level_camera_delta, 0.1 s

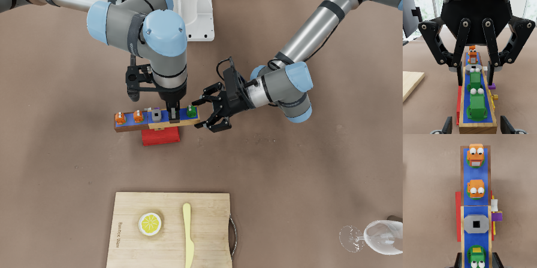R -51 673 357, -1 100 0, -11 0 99, 46. L 11 705 364, -85 51 -11, -12 1 99, 71. Camera 803, 4 92 39, 100 -4 0

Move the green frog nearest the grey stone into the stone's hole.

R500500500500500500499 L499501501500500500496
